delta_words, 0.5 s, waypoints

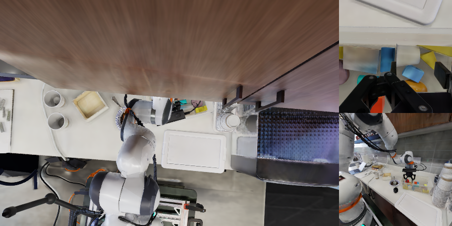R 10 1463 166, 14 97 -21, -96 8 -26, 55. Camera 1560, 1 99 11, 100 -1 0

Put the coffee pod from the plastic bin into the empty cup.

R right 10 down 52 near 7 tipaway 1 tipright 1
